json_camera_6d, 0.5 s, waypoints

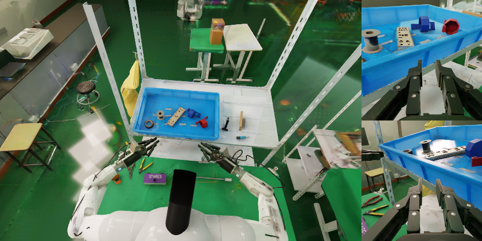R 125 152 1140, -74 -52 42, 67 -55 50, 21. L -154 125 1161, 74 -50 45, 67 58 -46, 20. Camera 1281, 3 -65 -76
{"right": {"position": [0.125, 0.152, 1.140], "rotation": [0.030, -0.649, -0.760, 0.671, -0.551, 0.496], "gripper": 0.021}, "left": {"position": [-0.154, 0.125, 1.161], "rotation": [0.030, -0.647, -0.762, 0.672, 0.577, -0.464], "gripper": 0.020}}

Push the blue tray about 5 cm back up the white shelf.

{"right": {"position": [0.128, 0.142, 1.146], "rotation": [0.031, -0.649, -0.760, 0.673, -0.549, 0.496], "gripper": 0.020}, "left": {"position": [-0.153, 0.115, 1.167], "rotation": [0.032, -0.647, -0.762, 0.671, 0.578, -0.464], "gripper": 0.020}}
